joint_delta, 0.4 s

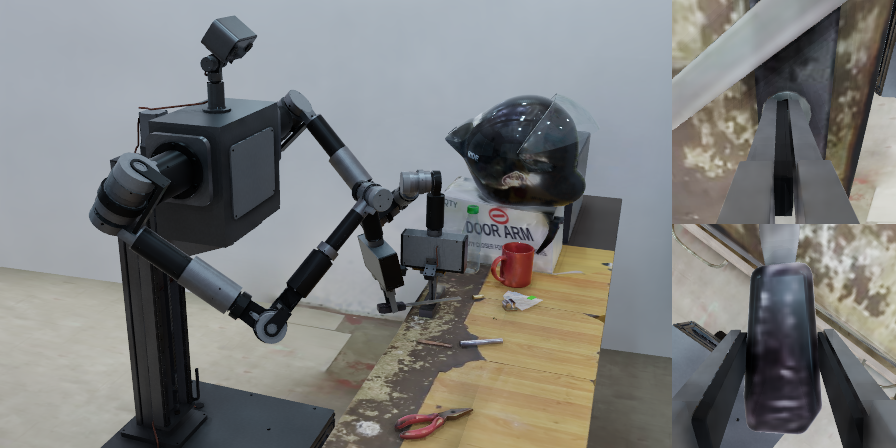R joints 145 -100 -125 -86 28 119 12, 507 -7 43, 20 15 -97, 61 -80 0, 29. L joints -136 -98 145 -84 -35 115 23, 583 89 33, 1 0 -100, -100 -3 -1, 0. Torso joints 492. Base. Camera 981 -1624 857, -33 88 -34, 94 35 0

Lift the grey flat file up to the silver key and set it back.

R500500505502481504535471 L500500499504498501501500 B500500500
